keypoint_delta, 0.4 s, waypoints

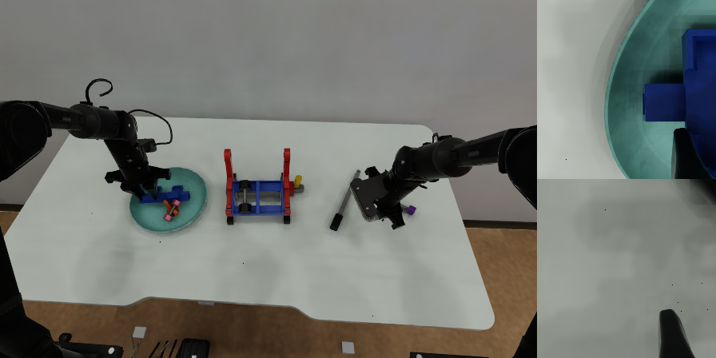R 249 600 337, -6 99 15, -28 -16 95, 40. L -305 608 383, 1 99 -11, 100 0 7, 27. Camera 658, 0 82 58, 100 0 0

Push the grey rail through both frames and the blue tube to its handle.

R432498469566492528511499507 L500500500473500498526500502
